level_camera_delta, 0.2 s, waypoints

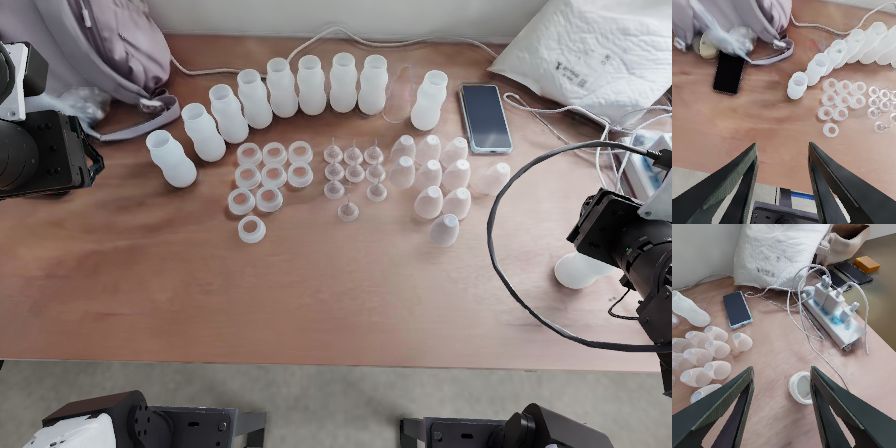R 331 400 205, 32 62 71, 91 2 -42, 59. L -291 335 233, -9 86 49, 98 0 18, 52. Camera 564, 0 90 43, 100 1 0

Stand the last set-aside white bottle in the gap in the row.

R520504480499508500501 L500500500500500500501
